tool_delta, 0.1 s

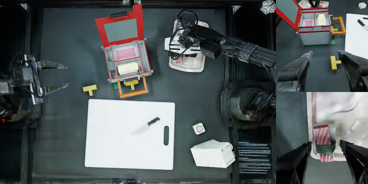R 189 825 212, 0 100 1, 100 0 -6, 53. L -229 680 99, 88 43 19, 21 1 -98, 47. Camera 856, 2 100 7, 100 -2 0

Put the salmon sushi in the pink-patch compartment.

R499499503500500498498 L500500500500500500501
